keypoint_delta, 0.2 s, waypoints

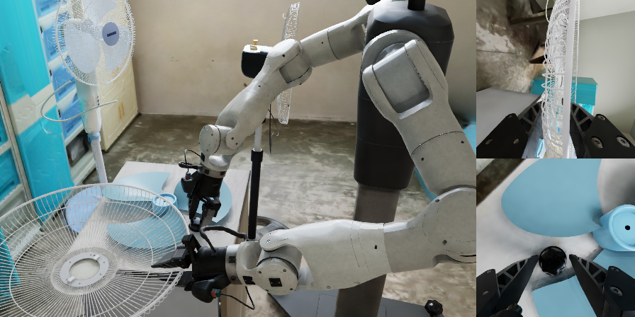R -113 825 1047, -29 94 -18, -51 0 86, 59. L -154 672 694, -93 30 23, -29 -96 6, 25. Camera 845, 0 51 86, 100 0 0

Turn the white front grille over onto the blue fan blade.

R500482500501500496497500504 L500500500507524499493476501
